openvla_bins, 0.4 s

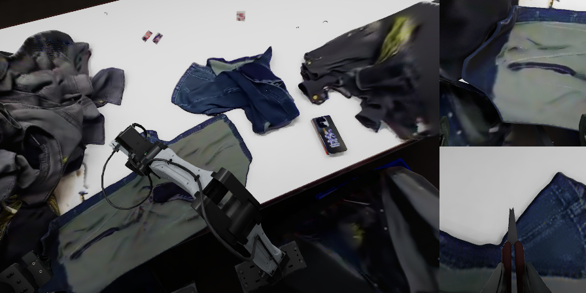R -275 39 801, -48 5 88, 50 -81 32, 14. L -421 281 504, -26 11 96, 76 -59 27, 98. Camera 826, 0 -43 -90

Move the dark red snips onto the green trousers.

91 135 133 126 126 127 25 128 128 128 128 128 128 255
